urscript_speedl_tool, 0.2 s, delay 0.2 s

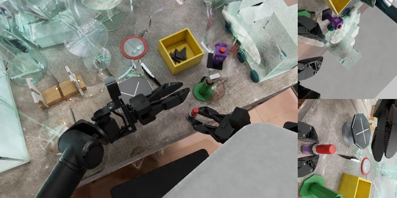R 153 780 190, -65 58 49, 60 0 80, 27. L 102 653 243, 88 0 48, 36 -67 -65, 37. Camera 836, 0 95 30, 100 0 0

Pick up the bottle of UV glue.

speedl(in_tool([0.173, 0.015, 0.001, 0.07, 0.30, 0.92]), a=5) # right
rq_move(255) # right
speedl(in_tool([0.024, 0.010, -0.100, -0.09, 0.96, -0.97]), a=5) # left
rq_move(116) # left
